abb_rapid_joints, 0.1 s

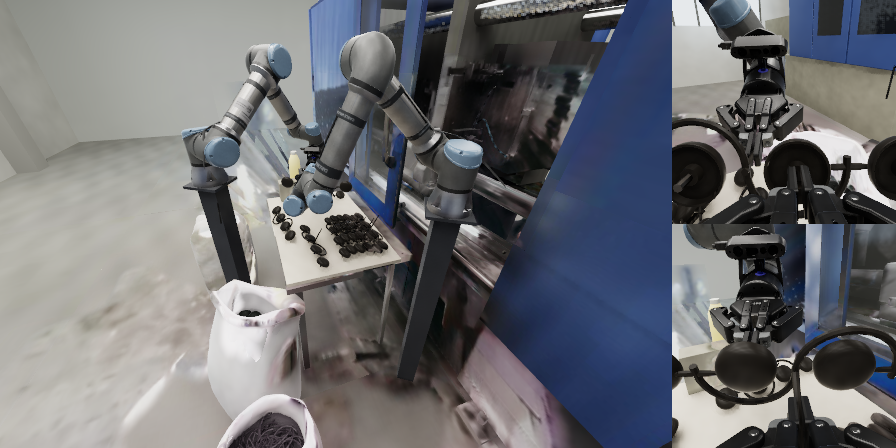R joints 29 -136 -108 -81 27 149, 120 57 250, 96 10 -25, 10 -99 -2, 6. L joints -116 -137 -99 -108 59 171, 185 111 269, -97 -10 -24, -11 99 0, 7. Camera -892 -316 745, 82 22 -53, 26 -97 0
T_ROB_R: MoveAbsJ [28.7,-136.5,-108.3,-80.6,26.9,149.2], vmax, fine, tool0;
T_ROB_R: g_MoveTo 6.3;
T_ROB_L: MoveAbsJ [-115.7,-137.0,-99.1,-107.8,59.3,171.0], vmax, fine, tool0;
T_ROB_L: g_MoveTo 7.0;

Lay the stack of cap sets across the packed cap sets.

T_ROB_R: g_MoveTo 0.0;
T_ROB_L: g_MoveTo 2.2;
